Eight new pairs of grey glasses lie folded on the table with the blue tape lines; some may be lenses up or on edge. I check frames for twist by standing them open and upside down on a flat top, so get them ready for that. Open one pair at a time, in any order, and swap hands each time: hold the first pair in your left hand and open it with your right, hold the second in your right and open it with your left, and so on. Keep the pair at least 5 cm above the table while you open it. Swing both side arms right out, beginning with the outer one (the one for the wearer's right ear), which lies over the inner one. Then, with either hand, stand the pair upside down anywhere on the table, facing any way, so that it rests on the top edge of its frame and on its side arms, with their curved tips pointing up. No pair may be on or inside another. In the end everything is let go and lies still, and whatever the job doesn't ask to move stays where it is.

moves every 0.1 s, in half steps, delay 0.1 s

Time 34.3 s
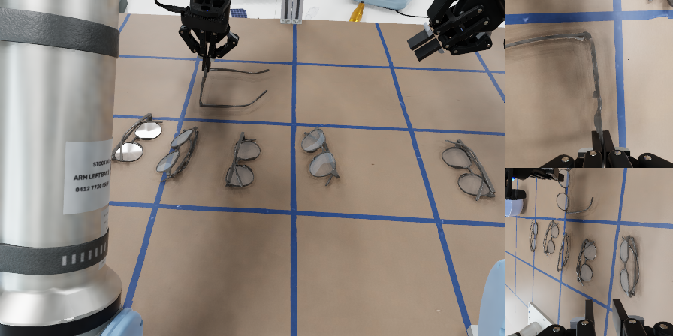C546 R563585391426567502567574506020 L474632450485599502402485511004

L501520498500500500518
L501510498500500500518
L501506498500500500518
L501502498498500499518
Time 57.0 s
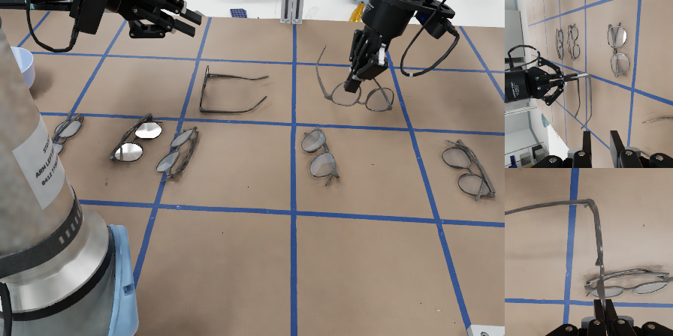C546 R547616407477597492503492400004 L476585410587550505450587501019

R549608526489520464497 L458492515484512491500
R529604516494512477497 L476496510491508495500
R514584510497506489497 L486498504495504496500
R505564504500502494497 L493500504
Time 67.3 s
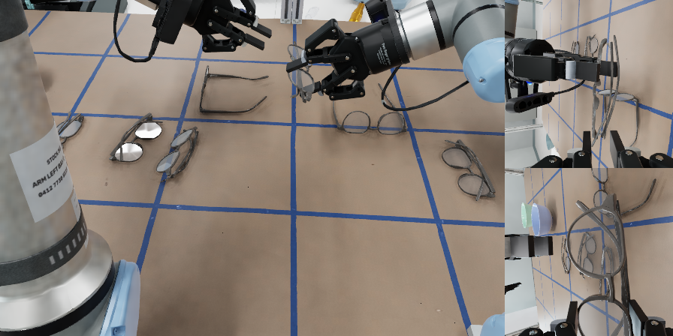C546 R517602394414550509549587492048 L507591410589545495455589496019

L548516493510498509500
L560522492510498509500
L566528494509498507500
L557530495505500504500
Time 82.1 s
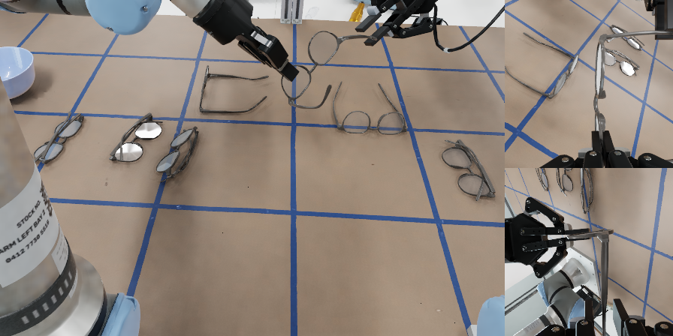C546 R543579391428550452564575482020 L517598393573568497534460415004

R549468532
R547468532
R535476524
R522484517
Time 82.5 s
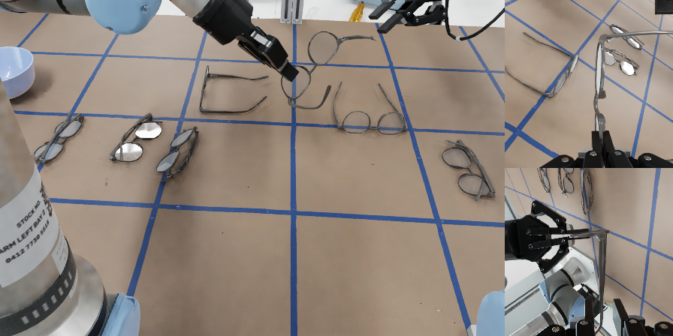C546 R548576394428550452564575482020 L517598393573568497534460415004

R514492510
R507496506
R505498504
R503498503
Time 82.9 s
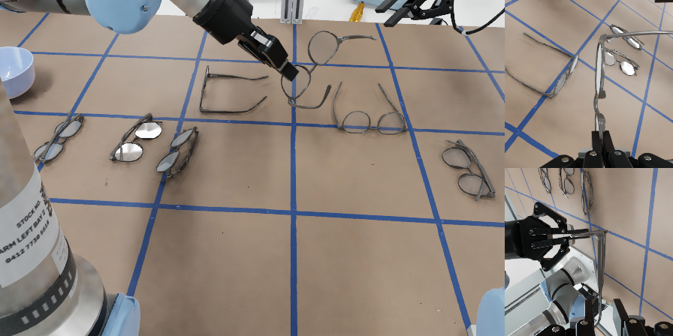C546 R550574396428550452564575482020 L517598393573568497534460415004

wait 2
R513506497512508503500 L491510489507504510496
R527514493523514506500 L482520476515510521496
R550530483544530514500 L463542446531522546496
R570540474562544522500 L446560420544534566496
R581548469573552527500 L429580399552548587496
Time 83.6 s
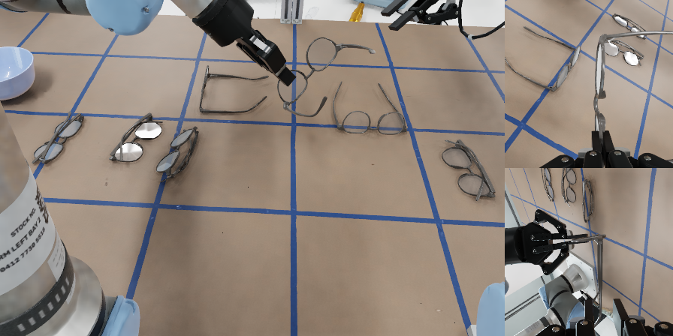C546 R553576395424551461561578485020 L515600390567575499534469411004

R586552466579556530500 L416592385556558603496
R570542472564546524500 L414608386551562606496
R554532478549534518500 L416618391546562602496
R533520486532522511500 L434620417534548580496
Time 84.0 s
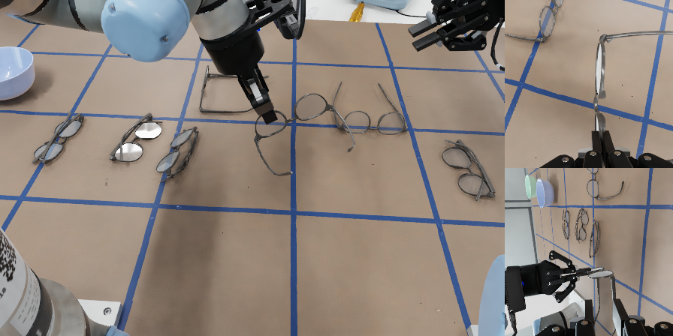C546 R563582392413549493549587497020 L507612377533594506519500402004

R519512491519512507500 L451620438523536558496
R509506496509506505500 L469612462513522537496
R505502497504504501500 L481604478507512521496
L491578487503506511496
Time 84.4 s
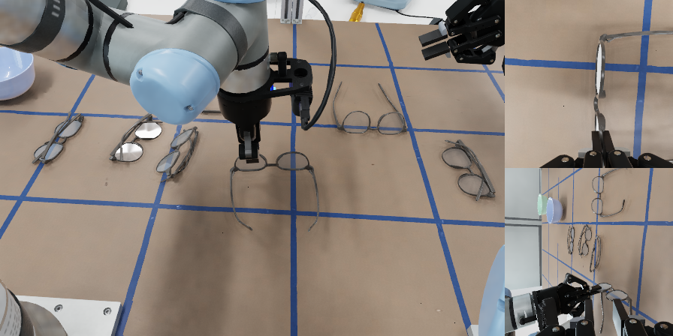C546 R566584390411546504546589503020 L500626369508599514500514401004

L496558493501504504496
L497536495
L499522496
L499512496499500502518
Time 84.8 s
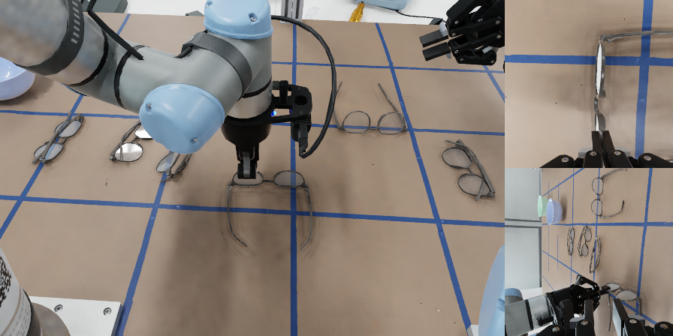C546 R566584390411546505546589503020 L500633368505599515498515401004

L499508498499500502518
L499506498499500502518
L499504498498500501518
L499504498498500499510
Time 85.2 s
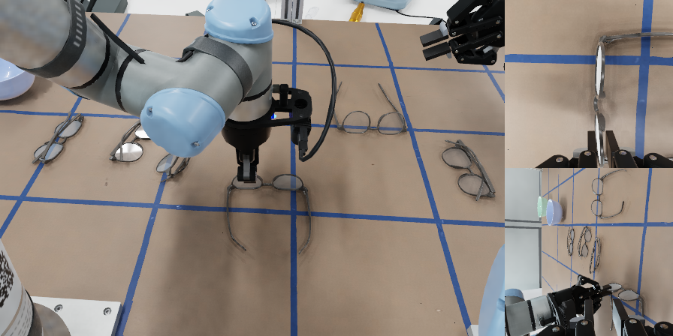C546 R566584390411546505546589503020 L500634368505599515498515401017

hold
hold
hold
hold
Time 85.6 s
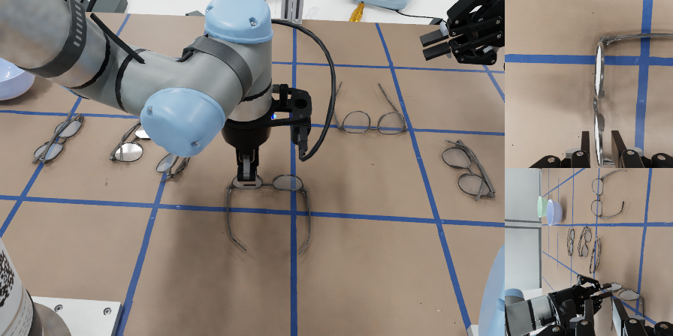C546 R566584390411546505546589503020 L500634368505599515498515401022

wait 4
L501486498
L499470496
L496440493
L496416493
L475414501499478498500
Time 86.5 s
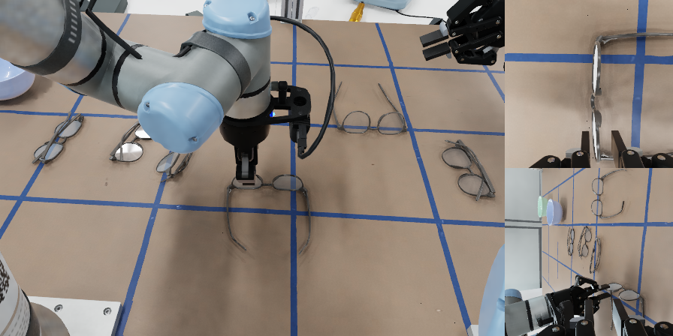C546 R566584390411546505546589503020 L499632367505599514498514401022

L453420512495458496500
L418450533489420495500
L390476550486390492500
L363498565482364491540
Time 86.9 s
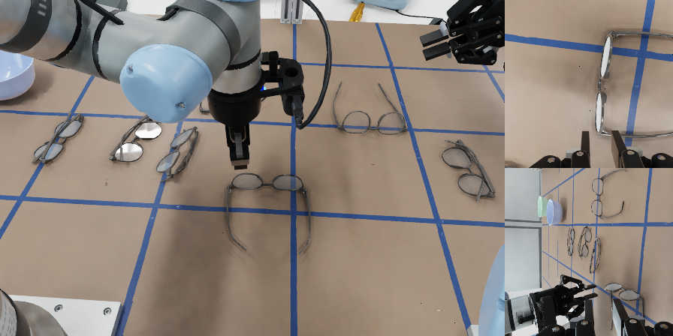C546 R566584390411546505546589503020 L494623368504599512514512402022

L346512575479346492540
L343518576481342495540
L346520575482346497540
L372518564485372500533
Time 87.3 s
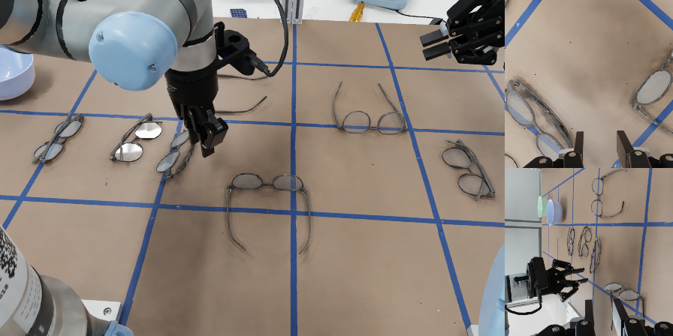C546 R566584390411546505546589503020 L476624377502600506568503427040

L397514550487396501519
L432508535492432500500
L459504522496458501500
L478502512498478501500
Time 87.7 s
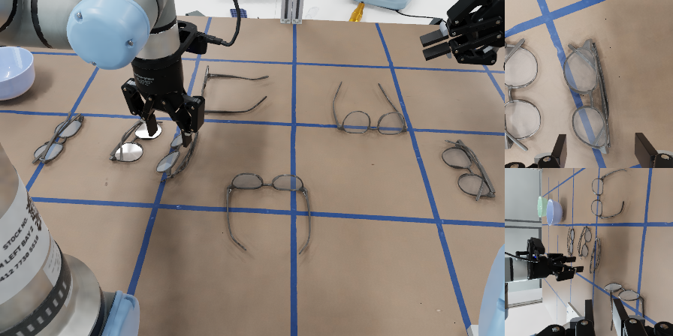C546 R566584390411546505546589503020 L463626383500600501593500464065

L490500506500490500500
L495500503
hold
hold
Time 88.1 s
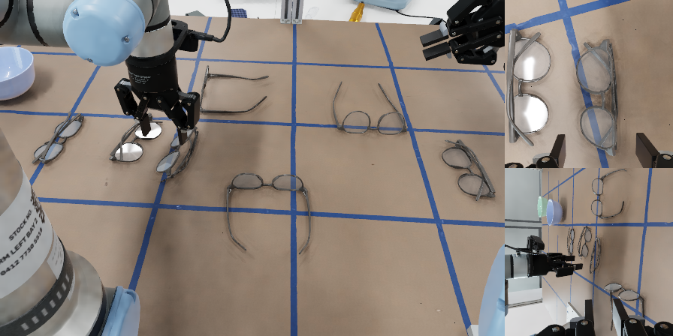C546 R566584390411546505546589503020 L461626384500600500596500470066

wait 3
L502508501
L502518501
L504540499
L507562496
L507578496
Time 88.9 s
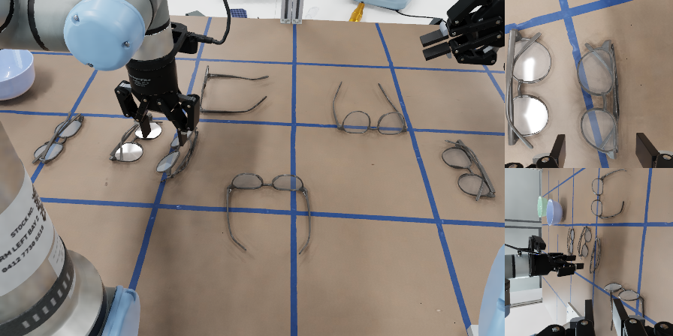C546 R566584390411546505546589503020 L461628384500600501596500471066

L505590495
L505584497
L503574497
L503552497
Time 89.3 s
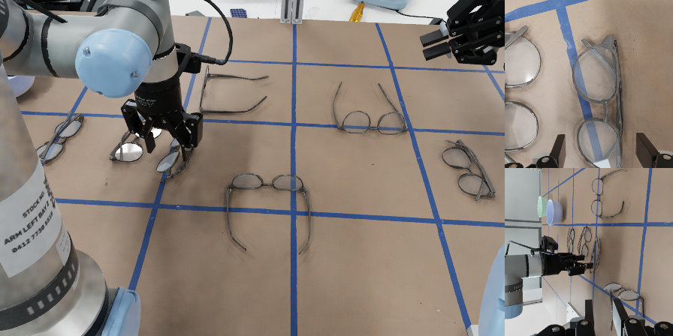C546 R566584390411546505546589503020 L462638384500600501596500471066

L501532498
L501518498
L501510498
L501506498
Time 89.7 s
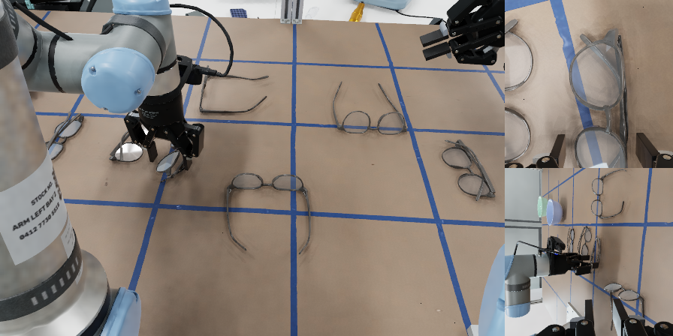C546 R566584390411546505546589503020 L462642384500600501596500471066

L501504498
hold
hold
hold
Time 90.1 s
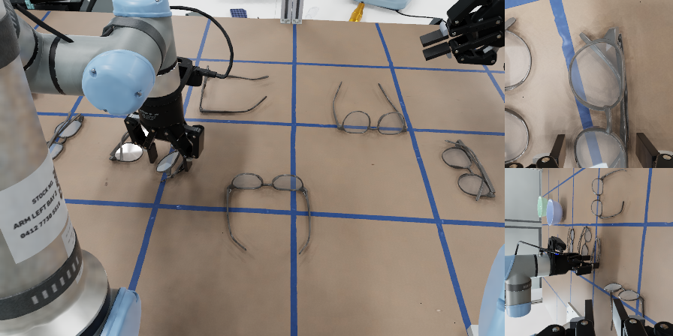C546 R566584390411546505546589503020 L462643383500600500596500471066

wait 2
L502498501500500500460
L500498500500500500460
L499500502500500500460
L499498502
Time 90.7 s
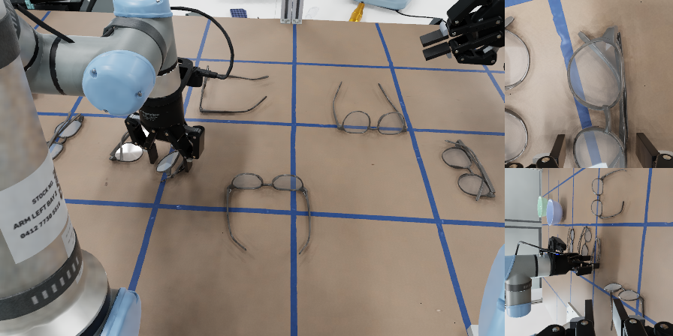C546 R566584390411546505546589503020 L462643383500600500596500471060

L499498502500500500460
L499498502500500500460
L499478502500500500460
L499458502500500500460
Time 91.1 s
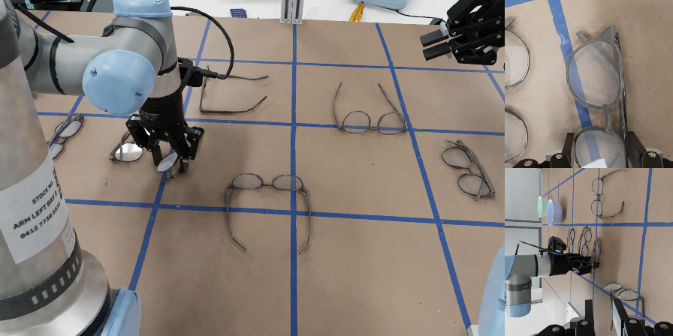C546 R566584390411546505546589503020 L462643383500600500596500471049

L503420503500494500490
L505386505501490498460
L516376509498472491460
L528376512497458487460
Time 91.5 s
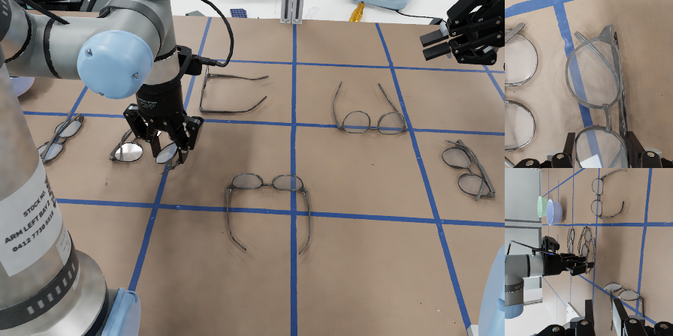C546 R566584390411546505546589503020 L462635383500600500596500472048

L543400518493432479490
L556424524491412474490
L570444530484390468490
L583454536477372464490
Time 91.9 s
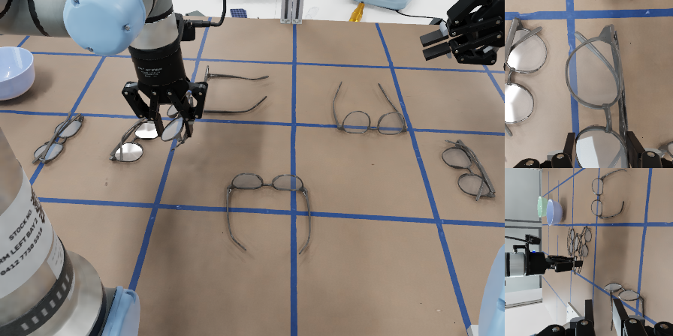C546 R566584390411546505546589503020 L467623385508600498600492497048

L594458541466356459490
L603460546456344456490
L611458548442334455490
L616456551430330453490
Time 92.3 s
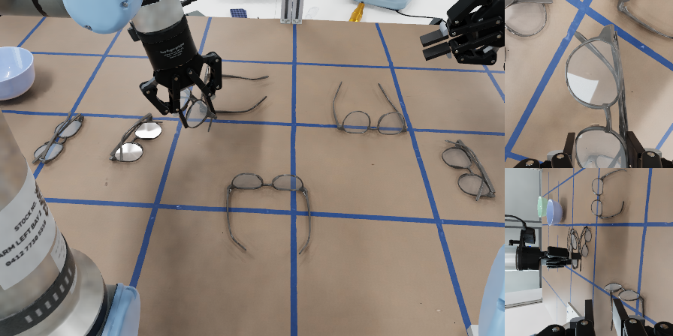C546 R566584390411546505546589503020 L478618390526596496582480553048

L620454553415328455490
L622452553405328455490
L624452554392332457490
L626450556381334456490
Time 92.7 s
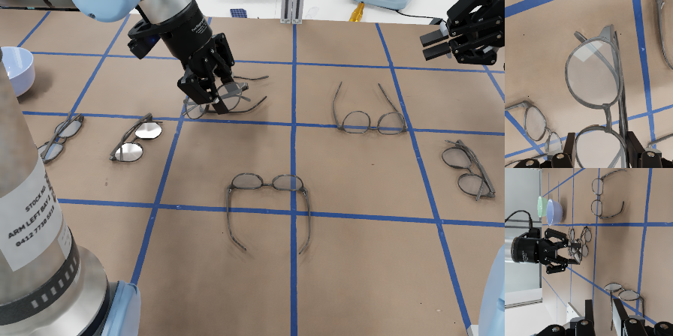C546 R566584390411546505546589503020 L492613395547588494527493596048

R479506502 L626452556373342458490
R458510503 L624452556364350458490
R420520504 L620452554364364460490
R388526506 L614454551363376462490
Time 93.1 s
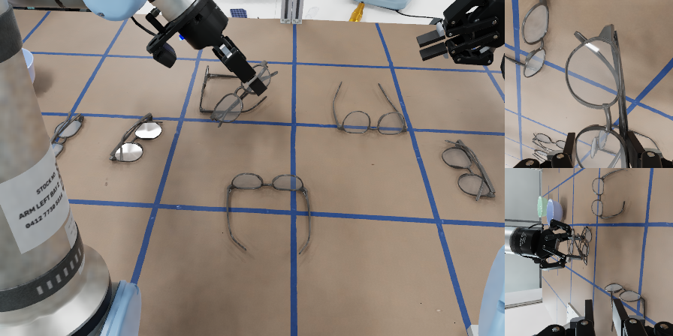C546 R564584390411546505546589503020 L505609401566575492471535589048

R363532507 L603458546372394466490
R348536507 L591462540382410469490
R357534507 L572470533405432475490
R370532505 L554478523424450481490
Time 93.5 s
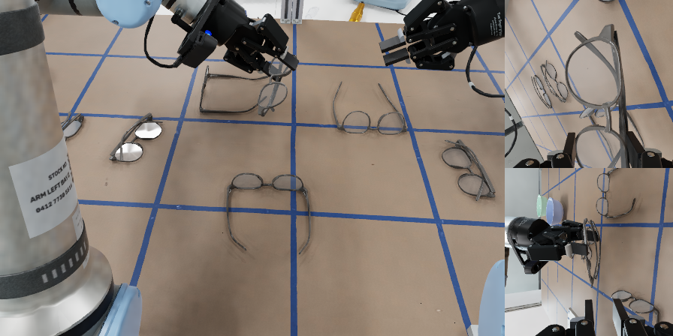C546 R549588392411546505546589503020 L518604406580559490449576540048

R406522503 L535484516451468488490
R437516501 L522490510469482493490
R465510500 L510494507485490496490
R482506499 L505496505492496498490
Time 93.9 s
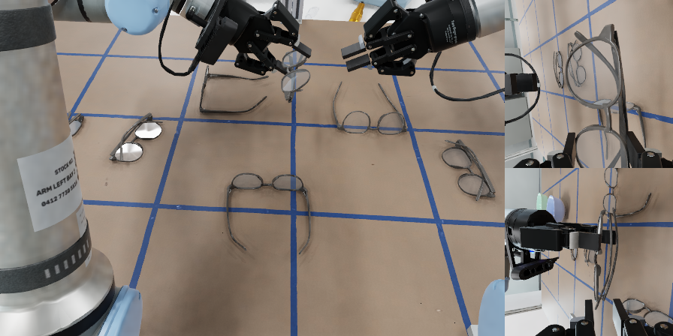C546 R537590392411546505546589503020 L523602408585552490449586511048

R492504500 L503498503
R496502499
hold
hold
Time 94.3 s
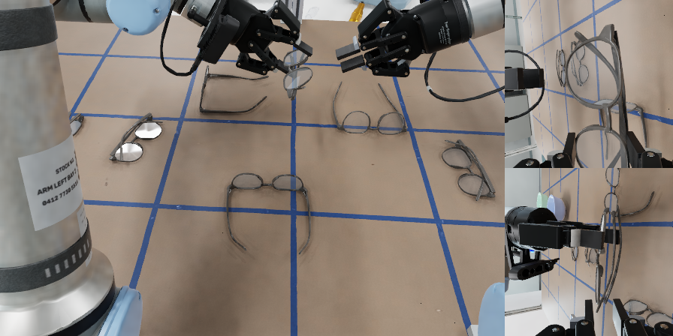C546 R535591392411546505546589503020 L524602408586551490450586509048

hold
R489508501
R481512503498500499500
R461522506494500498500
R443530509492500498500
R433536508492502498500
R428540507494502498500
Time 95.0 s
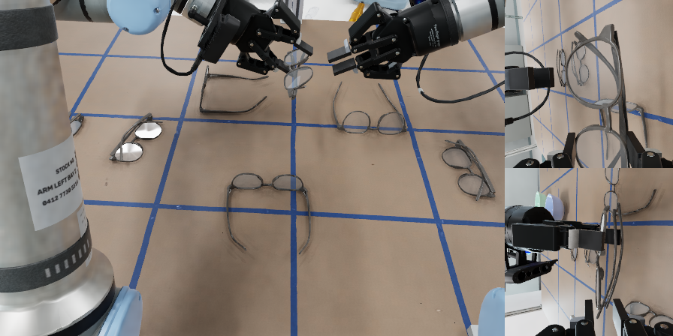C546 R531593393411546504546589502020 L524602408586551490450586508048

R434536504
R445530503
R462522502500500500480
R475514501500500500480
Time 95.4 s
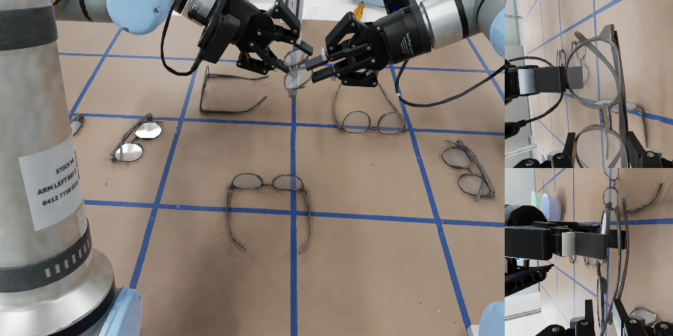C546 R523597393412547504547588500020 L524602408586551490450586508048

R485508500500500500480
R494504500
R498502499500500500488
R498502499
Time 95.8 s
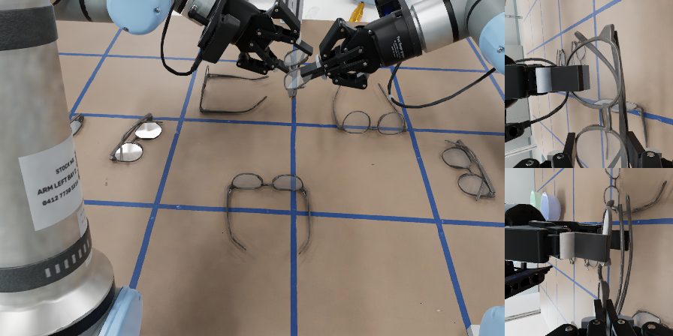C546 R521598393412547504547588500004 L524602408586551490450586508048

hold
L498500499500500500516
L498498499500500500516
L496496501500500500516
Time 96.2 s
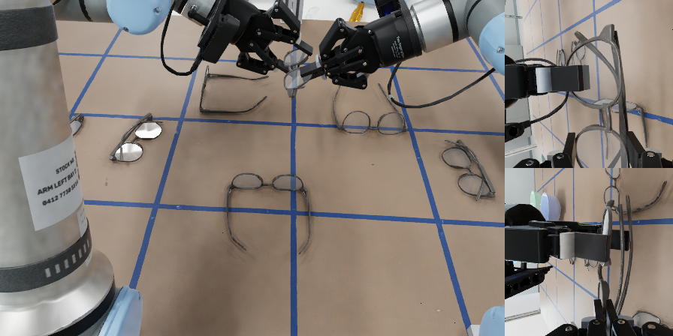C546 R521598394412547504547588500004 L524602408586551490450586508048

L494494500500500500516
L472482503500500500516
L450468507
L426456510
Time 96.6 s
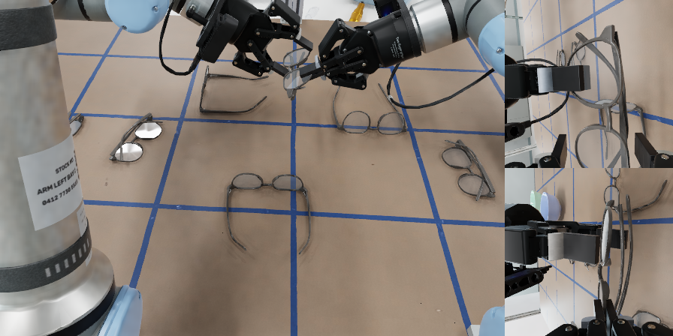C546 R521598393412547504547588500004 L522601408586551489450586508063

L411446512
R501500502488506499497 L412446509501498502500
R501500504477512500497 L420450503
R502500509457522498497 L440462493503494505460
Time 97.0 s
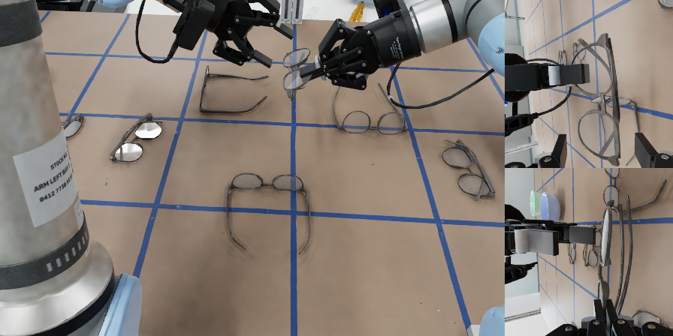C546 R521599393412547504547588498004 L513596409586551490450586508063

R502500515440532498497 L459472484504492507460
R503498519418546496497 L470480475505490512460
R504498524402556493497 L478486467504488514490
R503498528384568492497 L480486461506486516467
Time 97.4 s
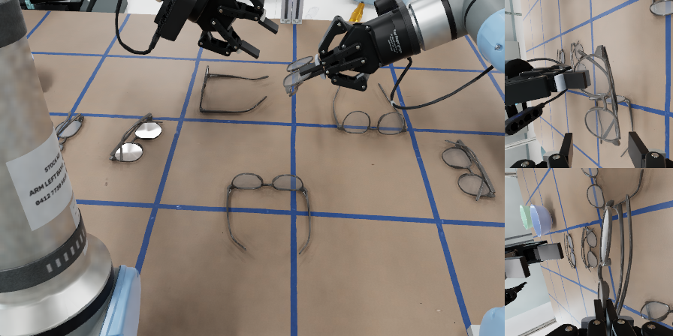C546 R521599395413549504546584472004 L507592408584553493447585508045

R504498530372576491497 L481486457508484517482
R503500532361588492497 L482486453508484517500
R505500535353594492497 L482486453508482517500
R505500535349602491497 L484488454508484517500
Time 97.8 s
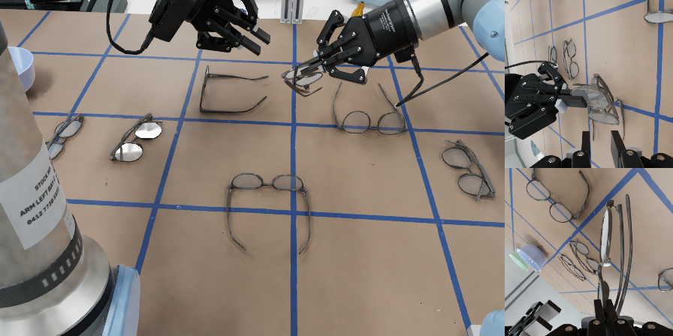C546 R521599398416554503532555423004 L505590403581559499441581507020

R504498537344608492497 L483488456508484517500
R504498537343614491497 L486490463506486514500
R504498538341618490497 L488492468505488512500
R506498539343620489497 L494496477504490507500
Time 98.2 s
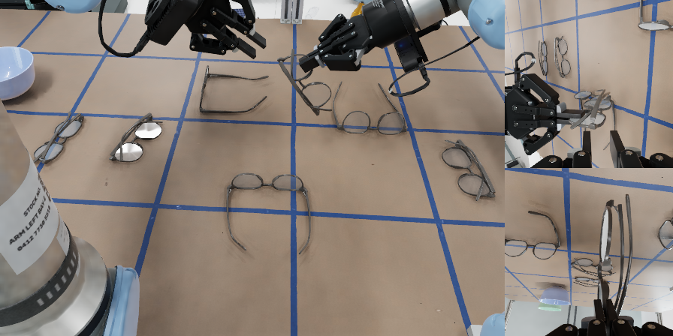C546 R522599402419558503497502400004 L503589398577564506436576505020

R506498539345622490497 L498498485503494505500
R504498537353618490497 L510510493
R505498535361614490497 L521518498
R504498530380602491497 L533528501
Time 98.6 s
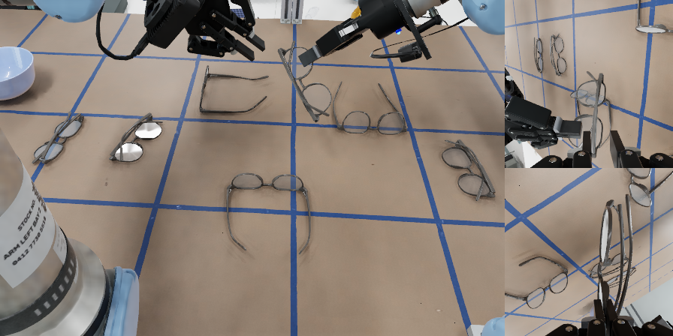C546 R522599405423563503458452423004 L503589396575566509434575504020

R503498526396590492497 L541538503
R503498519423568493497 L539536503
R502498515447548496497 L534534503
R502498509468528497497 L524524503
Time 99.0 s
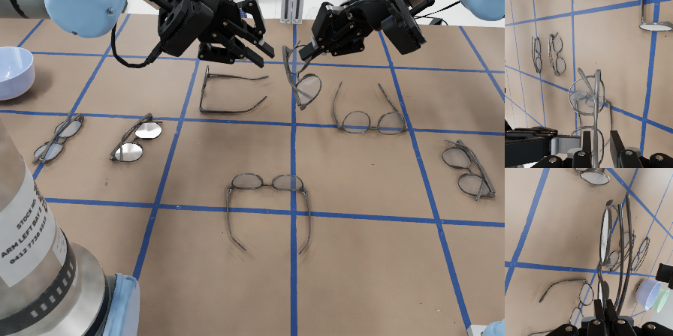C546 R522599408426567503435430470004 L507592396575566510434575504020

R500498506484516498497 L516516500
R501500504492508498497 L508508500
L504504499
hold
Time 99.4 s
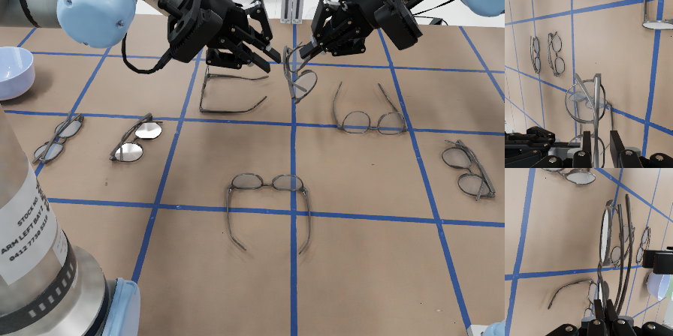C546 R522599409427568503432428484004 L509594396575566510434575504020

hold
hold
L511510499502502501500
L523518498504504499500
L532526498
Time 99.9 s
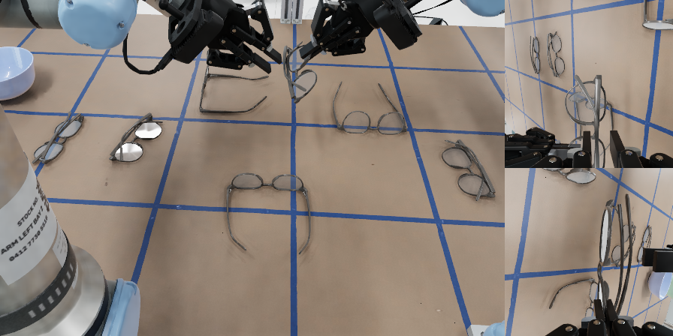C546 R523599409427569503432428484004 L510595396575566510433575504020

L537530500
L531524500502502499480
L523516500502502499480
L513510499500500500480
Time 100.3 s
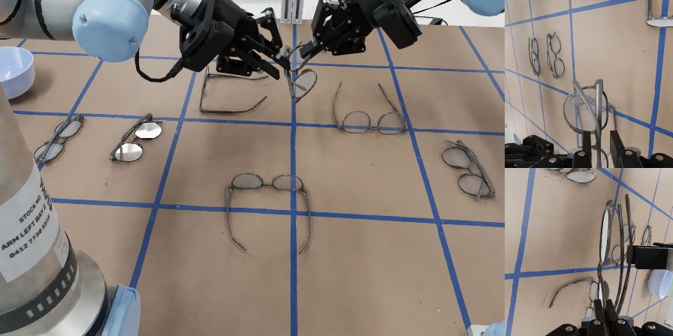C546 R523599409427569503432429484004 L514598396575566510434575506020

L506504500
R501500498504496501497 L500498500496504501490
R501500498508492500497 L496492499491506502500
R501498498521480500497 L488482499480514505500
